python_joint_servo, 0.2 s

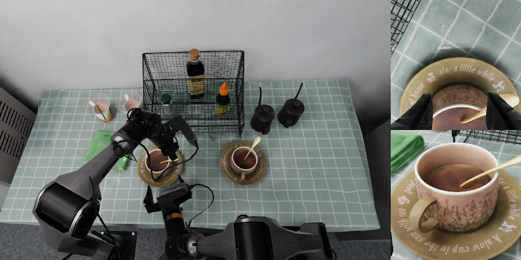R joints 90 127 -68 92 -62 -41, 187 135 68, 86 27 -42, 31 -95 1, 100. L joints -27 98 -70 -9 56 38, 303 110 128, 10 -14 -98, -88 -48 -2, 37. Camera 0 -2 873, 43 3 -90, -2 -100 -5
right.servo_j([1.577, 2.209, -1.193, 1.603, -1.080, -0.709])
right.gripper.move(0.100)
left.servo_j([-0.467, 1.719, -1.226, -0.153, 0.985, 0.668])
left.gripper.move(0.037)

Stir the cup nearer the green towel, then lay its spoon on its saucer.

right.servo_j([1.541, 2.237, -1.224, 1.573, -1.059, -0.708])
left.gripper.move(0.036)
